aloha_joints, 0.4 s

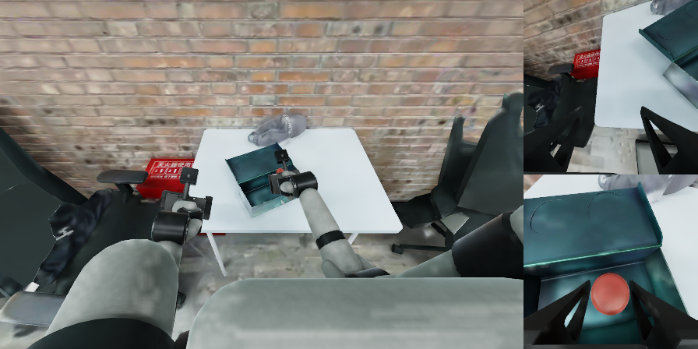R joints 6 -10 -17 -94 -14 49 -3, 599 -3 59, 68 21 -71, 29 -96 0, 60. L joints 32 24 10 -146 2 60 -2, 457 286 129, 75 16 -64, 0 -97 -24, 89. Torso joints 680. Base. Camera 65 63 661, 69 0 -73, 0 -100 0
[0.561, 0.410, 0.174, -2.543, 0.038, 1.052, -0.027, 0.99, 0.107, -0.177, -0.302, -1.634, -0.244, 0.855, -0.053, 0.67, 0.680, 0.000, 0.000, 0.000]

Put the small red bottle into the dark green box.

[0.561, 0.410, 0.174, -2.543, 0.038, 1.052, -0.027, 1.00, 0.142, -0.123, -0.351, -1.908, -0.226, 1.076, -0.052, 1.00, 0.680, 0.000, 0.000, 0.000]
